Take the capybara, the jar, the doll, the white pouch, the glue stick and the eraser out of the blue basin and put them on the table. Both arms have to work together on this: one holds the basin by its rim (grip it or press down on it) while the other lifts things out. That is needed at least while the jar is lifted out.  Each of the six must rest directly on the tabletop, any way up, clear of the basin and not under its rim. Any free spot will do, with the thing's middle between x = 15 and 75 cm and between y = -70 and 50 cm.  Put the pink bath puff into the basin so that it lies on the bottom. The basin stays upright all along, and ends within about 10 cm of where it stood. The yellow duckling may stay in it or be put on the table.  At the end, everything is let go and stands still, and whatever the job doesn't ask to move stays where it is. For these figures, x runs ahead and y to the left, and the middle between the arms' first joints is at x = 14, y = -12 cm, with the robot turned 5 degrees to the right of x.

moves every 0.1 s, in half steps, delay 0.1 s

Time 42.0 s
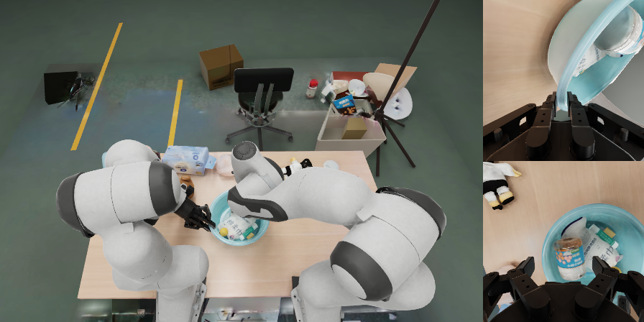C557 R506745367509599511482512402085e561619283 L471764342571562467570438535014e441620306

R477498488509490495500
R466498479510490493500
R478498482508494493500
R486498490507496496500
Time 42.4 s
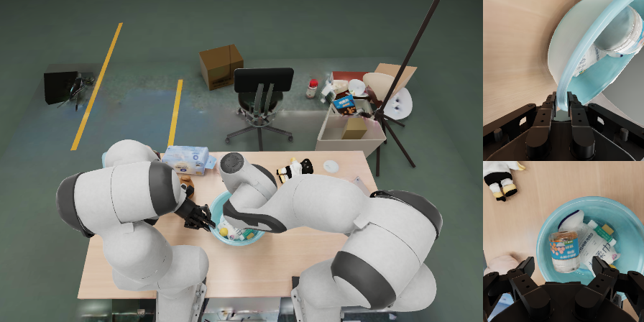C557 R501745364513598517489518402085e560619281 L471764342571562467570438535014e441620306

R488498495506496498500
R485498492506496498500
R489498491503496497500
R489498493503496497500
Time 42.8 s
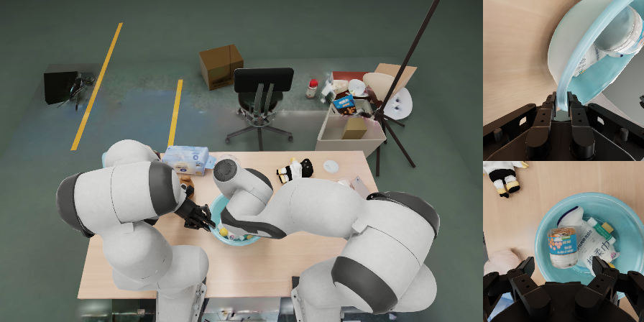C557 R498745362514597521493522403085e560619280 L471764342571562467570438535014e441620306

R487498493503496497500
R487498492506496498500
R494500495
hold
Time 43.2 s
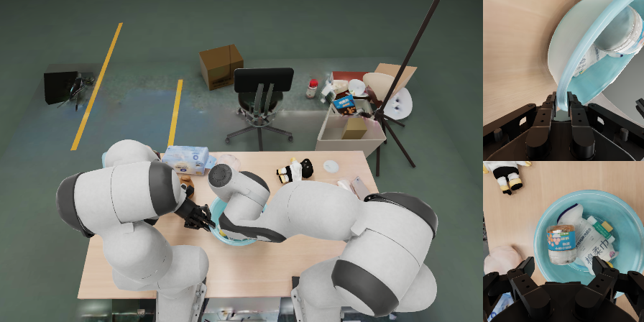C557 R496745361515596523495524403085e559619280 L471764342571562467570438536014e441620306

hold
hold
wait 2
R504522505500498500500
R505544511499494498500
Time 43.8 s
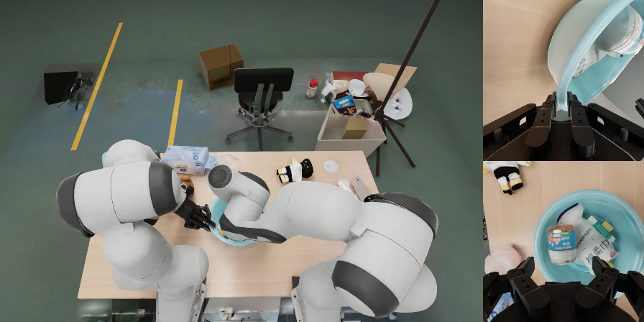C557 R496745361515596524496525403085e559619281 L471764342571562467570438536014e441620306

R507562517498494501500
R506560519498494501500
R507556517
R504556513
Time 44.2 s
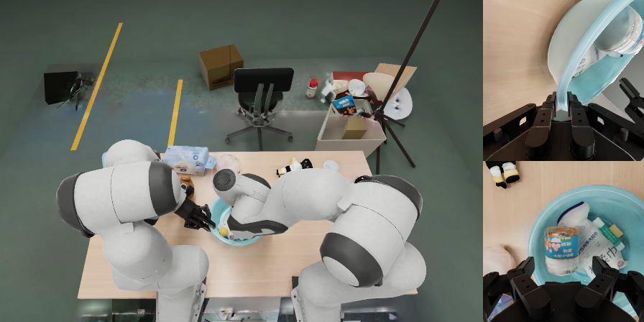C557 R499758364514596523500524403085e556620293 L471764342571562467570438536014e441620306

R499534511
R502526512
R503524510
R502536506
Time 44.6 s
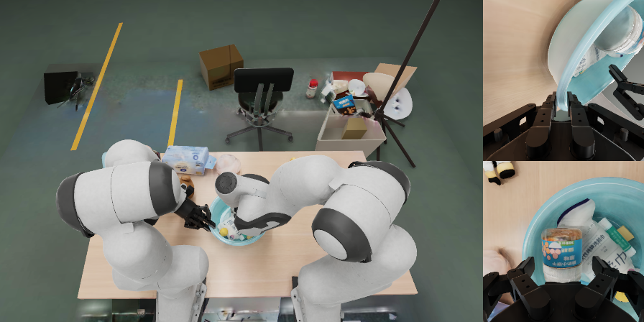C557 R500765366514596524501524403085e555622302 L471764342571562467570438536014e441620306

R501528510
R499516511
R499514504
R499518503
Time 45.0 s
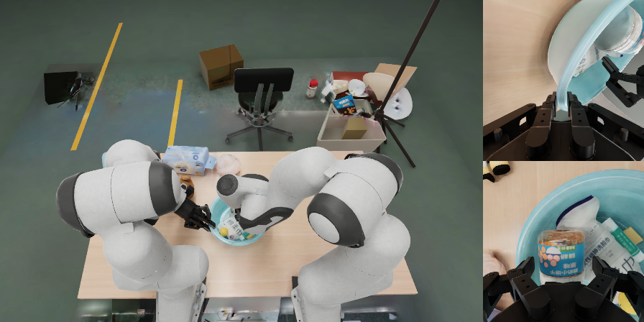C557 R500769367514596524501524403085e554624308 L471764342571562467570438536014e441620306

R500516506
R500514506
R499514504
R499510503
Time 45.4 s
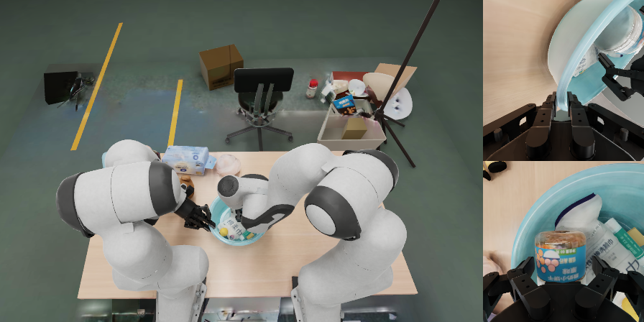C557 R501772368514596524500524403085e554625311 L471764342571562467570438536014e441620306

R499506503501498502460
R499502503501498502460
R500502500500500500460
R500500500500502500460
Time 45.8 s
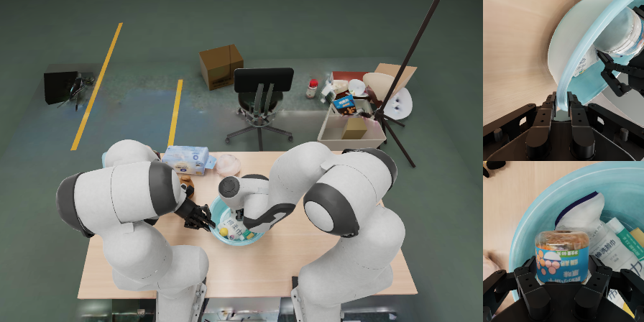C557 R501773368513596524501524403071e554625313 L471764342571562467570438536014e441620306

R499502498500502500460
R499502498500500500460
R496470493499500498460
R491438486
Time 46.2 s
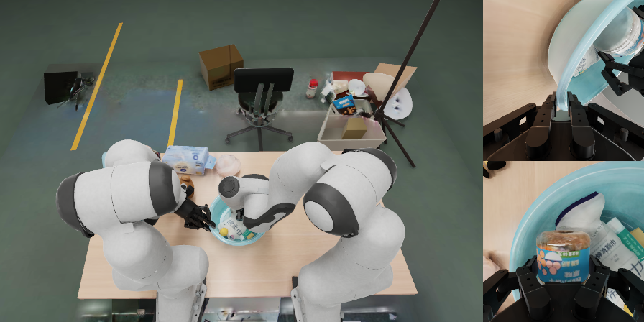C557 R500772368513596524501524403069e554624308 L471764342571562467570438536014e441620306

R498400494
R507390502
R531420513494502500490
R545450517488504502490
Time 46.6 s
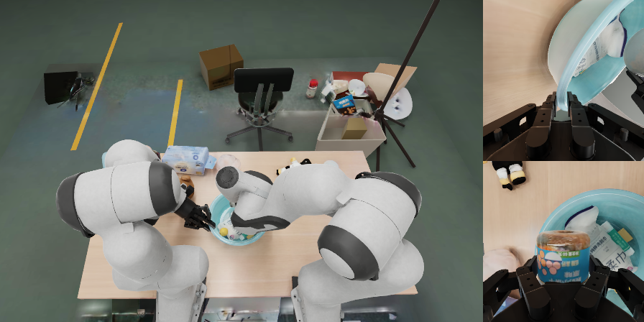C557 R502751369514596524501524403069e557620291 L471764342571562467570438536014e441620306

R558486520484504503490
R560496523484504503490
R560502519485504500490
R560502519485504500490
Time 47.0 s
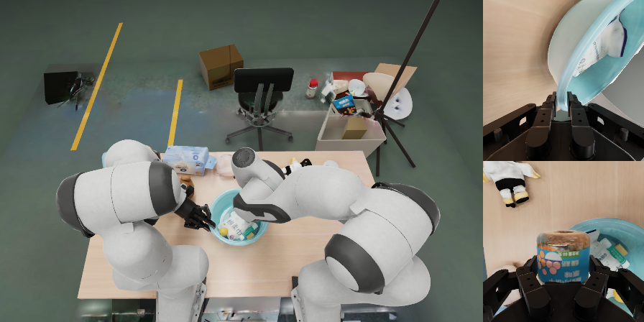C557 R513750372514598514497515401069e560619286 L471764342571562467570438536014e441620306

R561500521485504500490
R561500521484504501490
R560500523484504503490
R560500523484504503490
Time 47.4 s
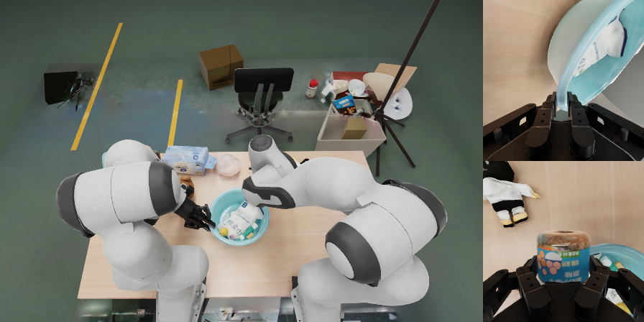C557 R528750377513599502494503400069e562619290 L471764342571562467570438536014e441620306

R559506521484504501490
R557512520484504501490
R546532519485504500490
R539546517488504502490
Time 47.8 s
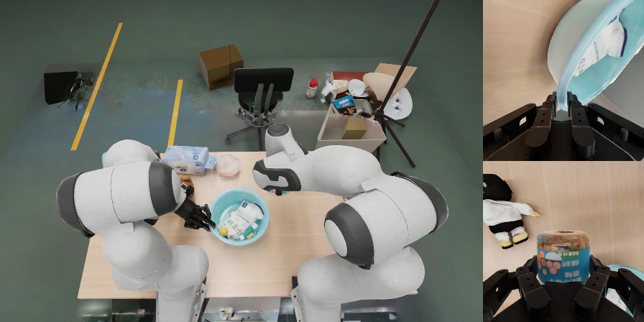C557 R541753381512599491490492401069e563620297 L471764342571562467570438536014e441620306

R519560509490502501490
R507564508494502500490
R499562504496502499490
R499554504
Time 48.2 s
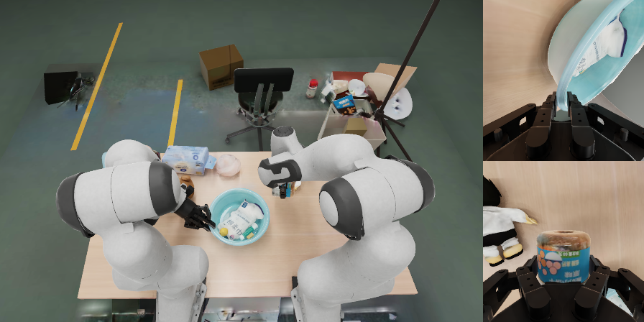C557 R544766382512598485489486402069e563623309 L471764342571562467570438536014e441620306

R501540504498502501490
R501530502
R499526503
R499524503498500501490
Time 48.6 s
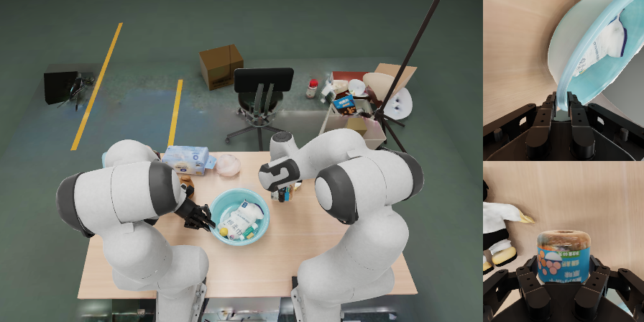C557 R544774382512598484488485402069e563626317 L471764342571562467570438536014e441620306

R499518503
R499512504
R499512503
R500516500
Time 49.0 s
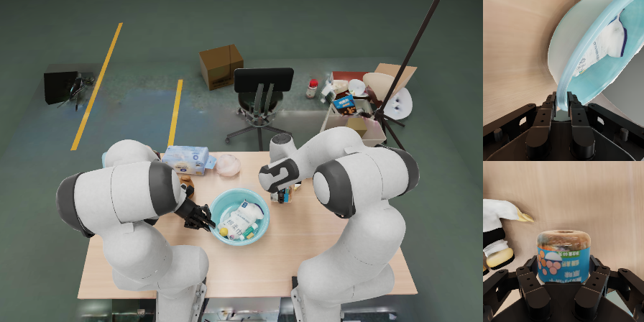C557 R544776382511598483489484402069e563627320 L471764342571562467570438536014e441620306

R499518503
R499514503
R499506503
hold
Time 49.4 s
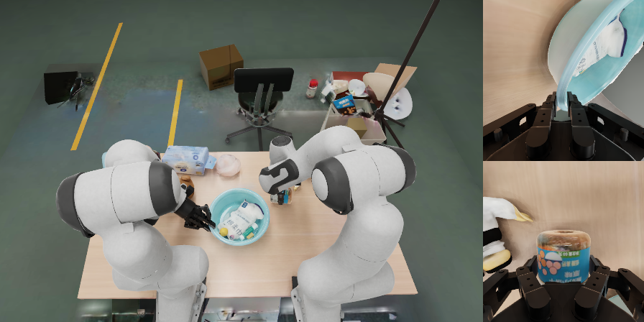C557 R544779382511598483489484402069e563628322 L471764342571562467570438536014e441620306

hold
hold
R498502501500500500516
R498502501500500500516
R495470506500500500516
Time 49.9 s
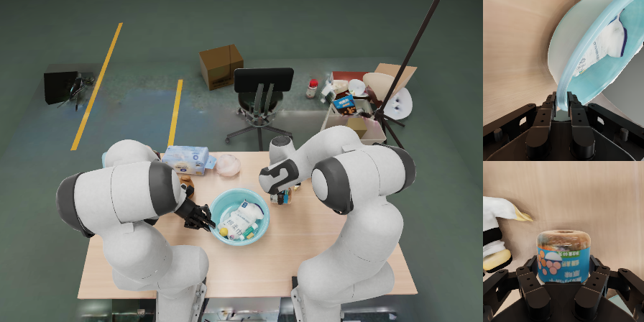C557 R544779382511598483489484402075e563627320 L471764342571562467570438536014e441620306

R493440511500500500510
R494400508
R496390501
R491404490
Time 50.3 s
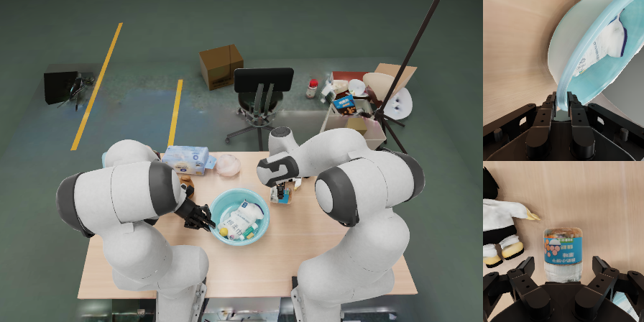C557 R542763384512598484488485402085e563624311 L471764342571562467570438536014e441620306

R481418485498496501500
R462454472494482502500
R449476465491472505500
R444496463491472505500
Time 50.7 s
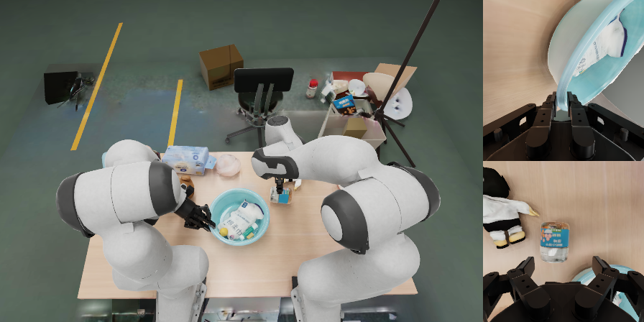C557 R537751381513598483498483402085e563620301 L471764342571562467570438536014e441620306

R448500466493474504500
R449500464493474504500
R446500462493474504500
R447500464493474504500
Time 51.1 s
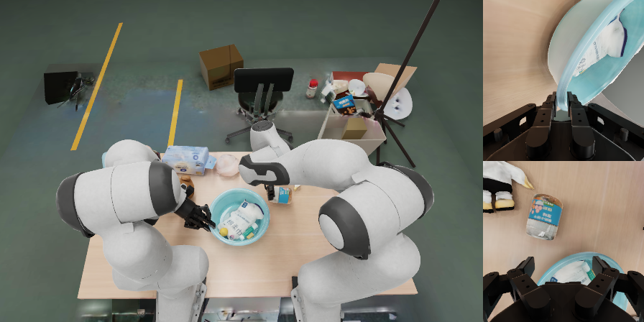C557 R524752373514597480521478405085e560620299 L471764342571562467570438536014e441620306

R447500464493474504500
R445500465493474504500
R445500465493474504500
R445500465492474502500
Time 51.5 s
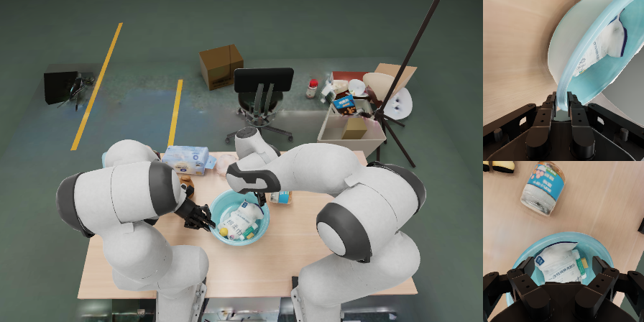C557 R512752365515597479540474412085e558621299 L471764342571562467570438536014e441620306

R449502465492476502500
R471500480496486501500
R476500484497488503500
R476498484497486503500
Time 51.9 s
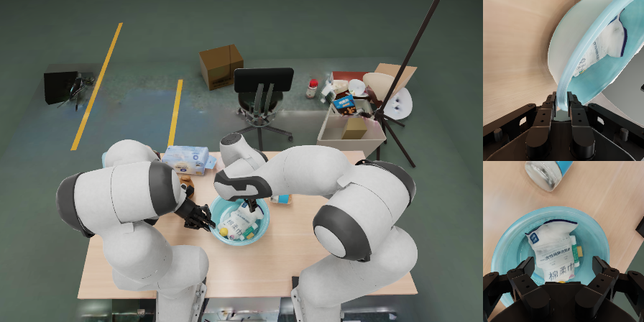C557 R505753361517596478552472419085e556621300 L471764342571562467570438536014e441620306

R466500479497486503500
R476500482496490501500
R486498490496492501500
R489498491496492501500
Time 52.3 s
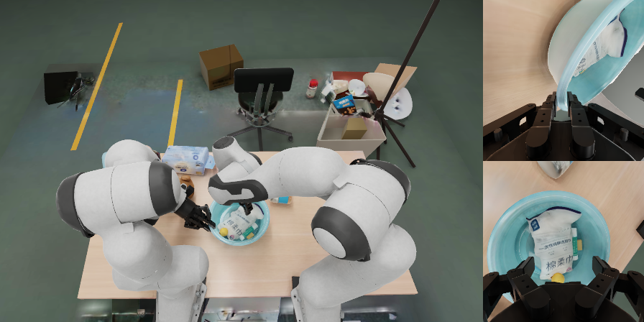C557 R500753357518596478558472424085e555622301 L471764342571562467570438536014e441620306

R484498488498492501500
R486500488498494501500
R489498493498494501500
R490498495496494501500
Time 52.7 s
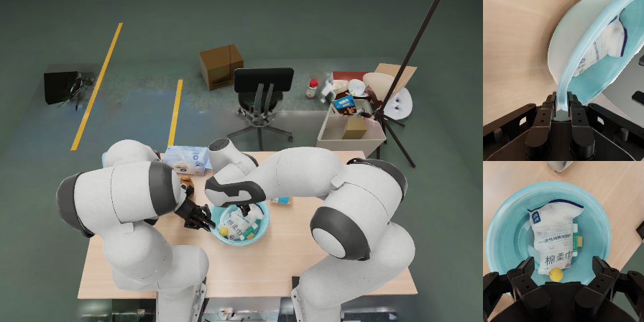C557 R497753355518596478563471428085e554622301 L471764342571562467570438536014e441620306

R489498493
R494498494
hold
hold
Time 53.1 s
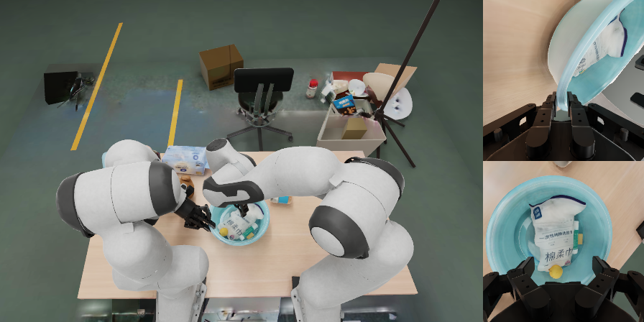C557 R495753355518596477564471429085e554622302 L471764342571562467570438535014e441620306

hold
hold
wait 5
R500524500
R498546501
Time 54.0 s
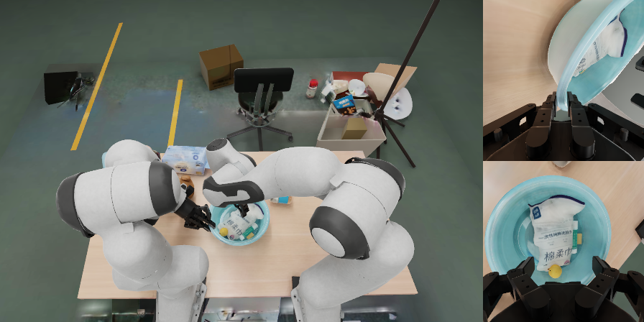C557 R495753354518596477564470429085e553623304 L471764342571562467570438535014e441620306

R496566501
R495566504
R497560503
R497560503
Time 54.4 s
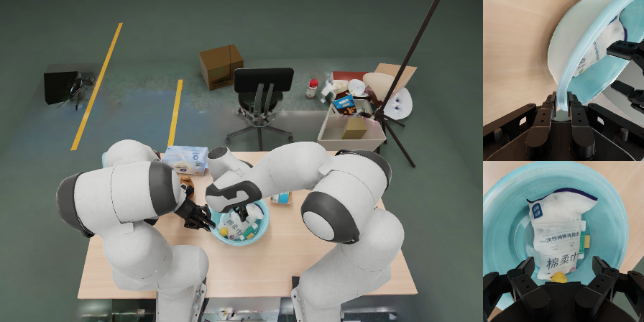C557 R495766354518595476564470429085e551626312 L471764342571562467570438535014e441620306

R496554501
R497548503502498499500
R497534505499496498500
R497528503499496496500
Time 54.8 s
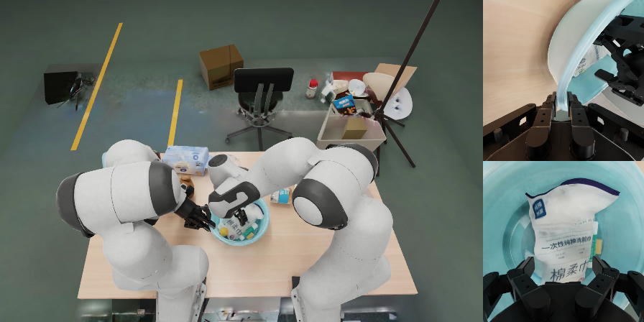C557 R495776354519595476565470430085e548630319 L471764342571562467570438535014e441620306

R495524506497496497500
R497526505497494497500
R499516504
R501508502
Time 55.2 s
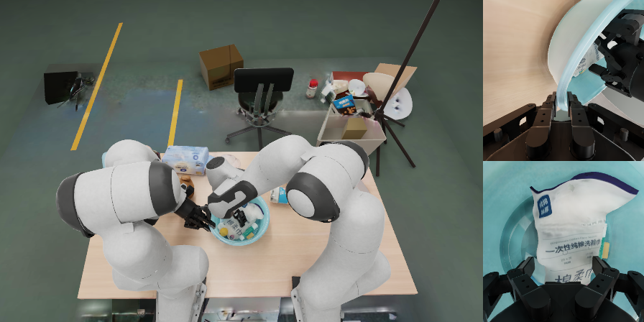C557 R494781354521594475567467433085e546632323 L471764342571562467570438535014e441620306

R510496493499500496500
R522492483
R523482480496500495500
R520474483494500495500
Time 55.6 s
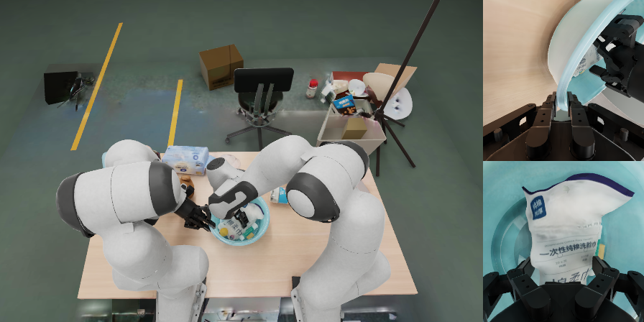C557 R497779352523594474566465433085e546632322 L471764341571562467570438535014e441620306

R516470483486500490500
R514470485483500486500
R510468486477500480500
R508468487474500477500
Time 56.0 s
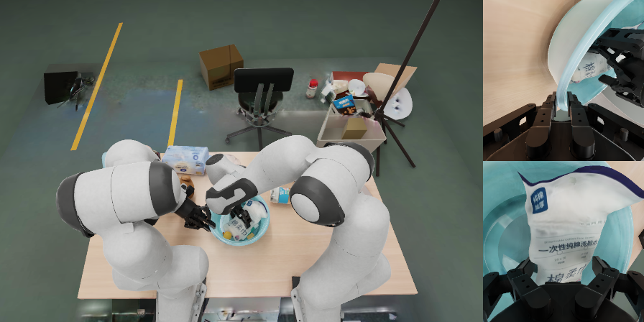C557 R501772349531588464562452438085e547631321 L471764341571562467570438535014e441620306

R506470486471500475500
R505474490471500475500
R504474492471500473500
R503476497473500473500
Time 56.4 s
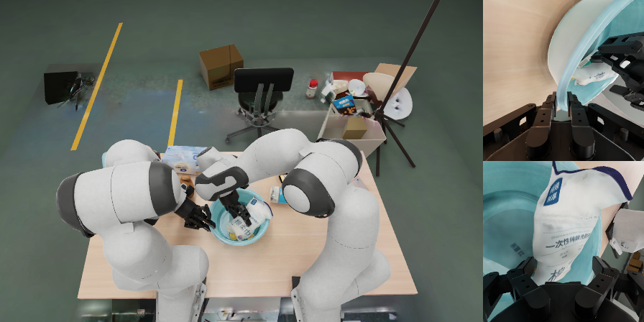C557 R503765346546571447551430451085e544636328 L471764342571562467570438535014e441620306

R500488500485500486460
R501498502496500495460
R503500501502500499460
R502500499502500499460
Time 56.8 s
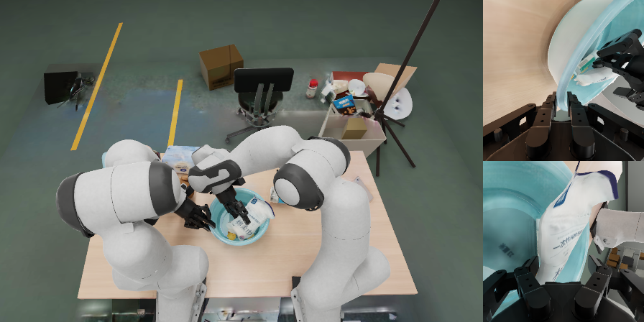C557 R503764346550564442547423456068e541641332 L471764342571562467570438536014e441620306

R501502502502500499460
R502502499500500500460
R502502499499500498460
R502502499499500498463
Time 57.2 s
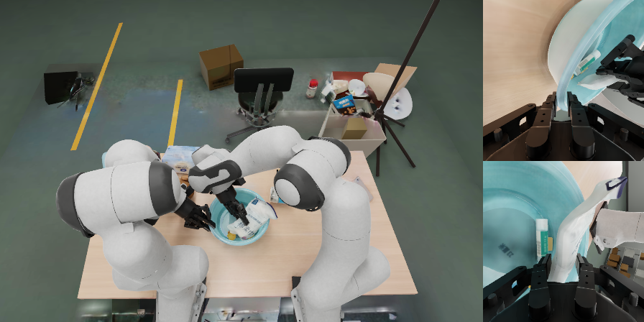C557 R502764346550565442547424455028e541640332 L471764341571562467570438536014e441620306

R502502499499500498472
R502504499499500498475
R502504499499500498475
R502504499500500500475
R502504499
R502504499
R502504499
R495470504
R488438510
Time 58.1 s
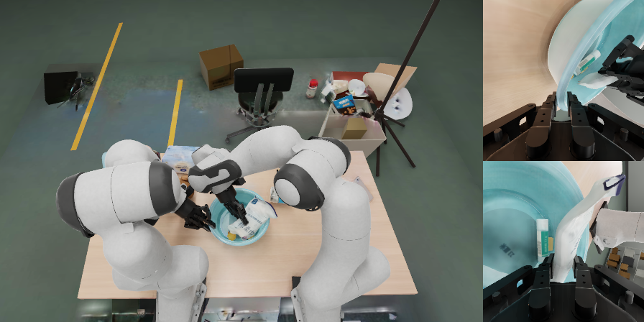C557 R502763346550564442547424456025e542639331 L471764342571562467570438536014e441620306

R491400511
R495390512
R528430504498508501490 L503500497
R554470500499518503490
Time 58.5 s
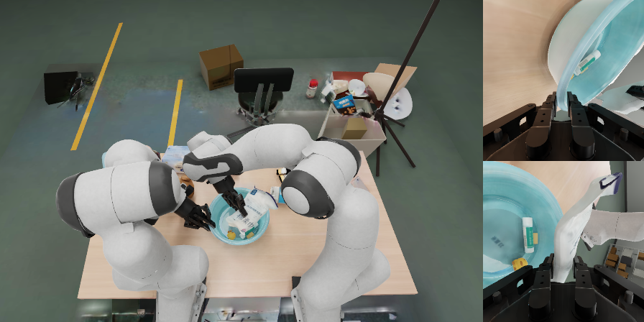C557 R502745348549565442547424455025e545634325 L471764342571562467570438536014e441620306

R575504498497522503490
R572506496499520504490
R561500496499518504490
R563500495499518504490
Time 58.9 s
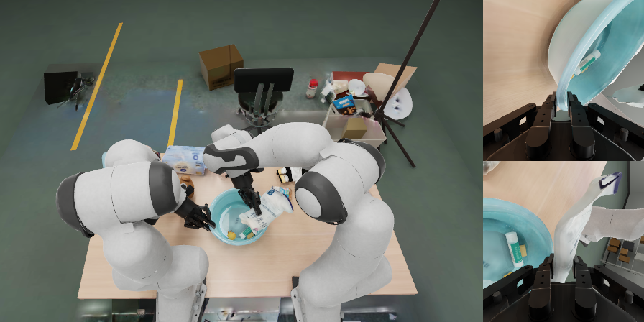C557 R516744348539564434541424450025e552629320 L471764342571562467570438536014e441620306

R568502498499518504490
R568504498499518504490
R566502496499518504490
R564502497499518504490
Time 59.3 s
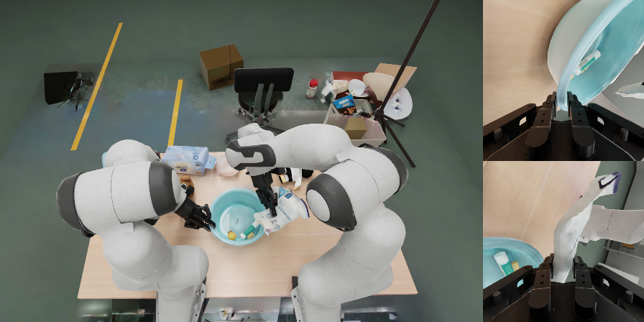C557 R532744347526565428536425445024e559625314 L471764342571562467570438536014e441620306

R566502498499518504490
R566502498497518505490
R566502498497518505490
R567502500499518503490
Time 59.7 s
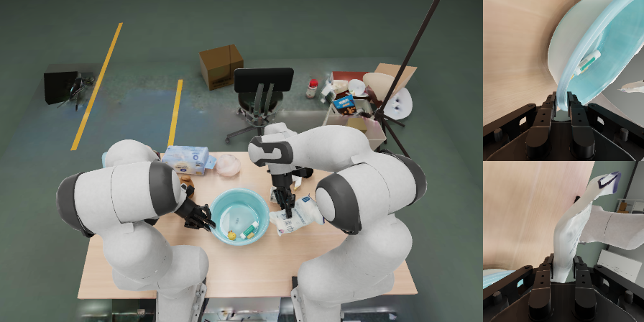C557 R546745346513564424530425442024e563623310 L471764342571562467570438536014e441620306

R566502498499518503490
R566500498499516504490
R569502499499518504490
R569502499499518503490
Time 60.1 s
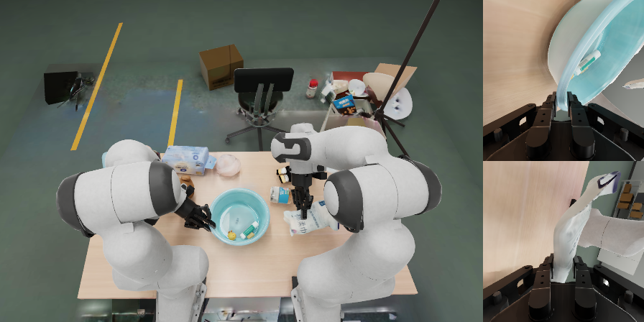C557 R558745345502563423525425439024e567622309 L471764342571562467570438535014e441620306

R569504499499518503490
R567506500499518503490
R561522500497518505490
R555538502497520505490
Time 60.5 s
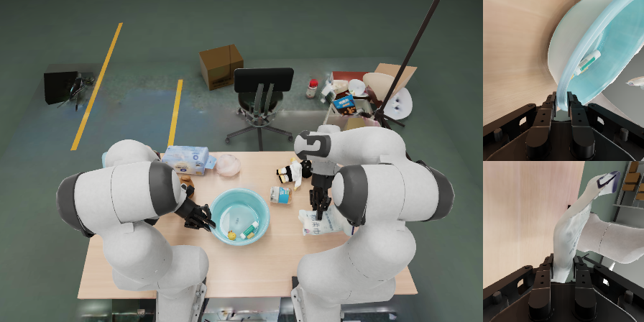C557 R573747345487562423517425436024e572623311 L471764342571562467570438535014e441620306

R535556504499516503490
R516564505499514503490
R499562504498510501490
R499556504498510501490
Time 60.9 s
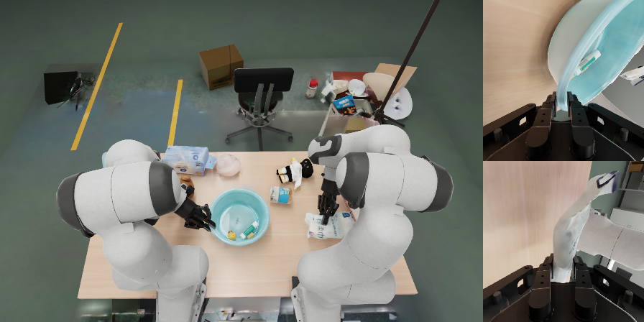C557 R578760344477561424512424436024e577627319 L471764342571562467570438535014e441620306

R502540506498508501490
R502530506
R501526504500502500490
R499526503
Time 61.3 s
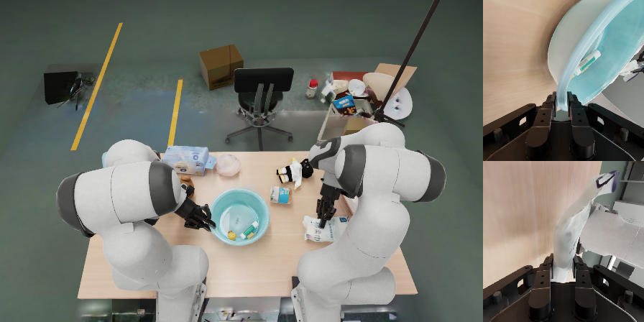C557 R578768345473560425510424436024e578630326 L471764342571562467570438535014e441620306

R501518502500502500490
R501514504
R501512504
R501514504
